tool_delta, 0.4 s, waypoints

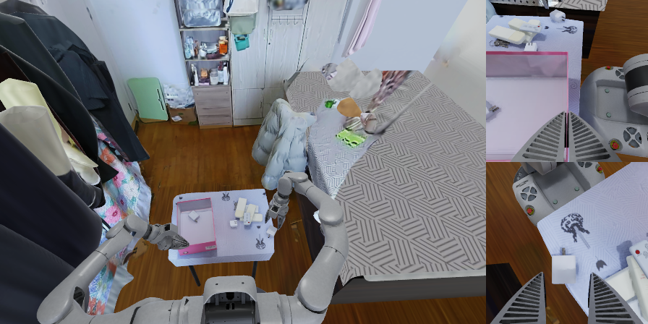R 187 1208 635, -12 98 -18, -86 -1 51, 69. L -273 1168 494, 57 82 10, 17 0 -99, 2. Camera 1281, 1 73 68, 100 -1 0

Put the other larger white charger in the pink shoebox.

R503491545502500502497 L508486493499499501498
